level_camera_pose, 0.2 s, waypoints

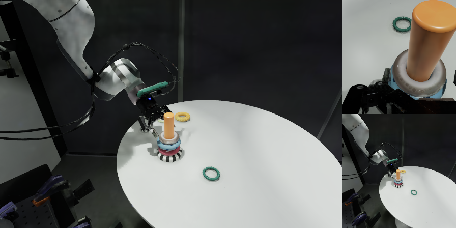R -30 410 579, 55 64 -54, -69 -1 -72, 87. Camera 512, -1 49 87, 100 2 0
R492603395555564446431499428087

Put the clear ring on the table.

R494604393555564446431499428088
